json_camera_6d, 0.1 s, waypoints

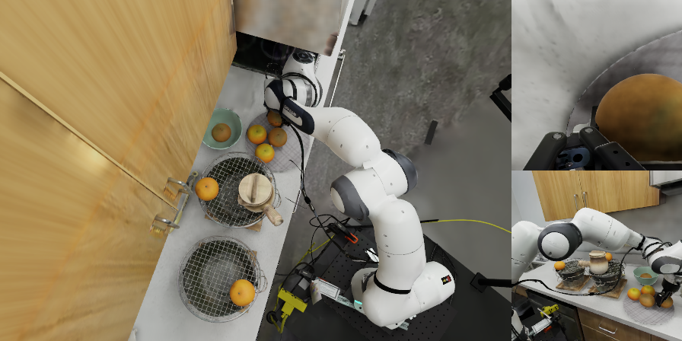R 77 -199 1405, -20 45 87, 73 66 -18, 67. Camera 1510, 0 -27 -96
{"arm": {"position": [0.077, -0.199, 1.405], "rotation": [0.657, -0.598, 0.459, 0.727, 0.664, -0.176], "gripper": 0.067}}

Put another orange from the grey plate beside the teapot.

{"arm": {"position": [0.076, -0.211, 1.347], "rotation": [0.665, -0.589, 0.460, 0.719, 0.671, -0.180], "gripper": 0.027}}
